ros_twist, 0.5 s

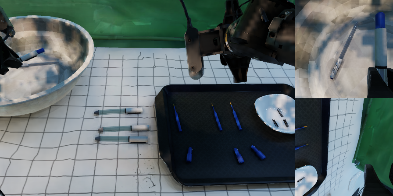R 429 -130 223, 76 -17 -63, 66 17 74, 25. L 529 385 90, 48 -33 -82, -79 -56 -24, 13. Camera 9 48 518, 67 -3 -74, -1 -100 3

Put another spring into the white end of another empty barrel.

right_twist: {linear: {x: -0.007, y: -0.048, z: -0.037}, angular: {x: 0.20, y: 0.11, z: -0.33}}
right_gripper: {position: 0.026}
left_twist: {linear: {x: -0.004, y: 0.001, z: -0.102}, angular: {x: 0.09, y: 0.17, z: 0.05}}
left_gripper: {position: 0.000}
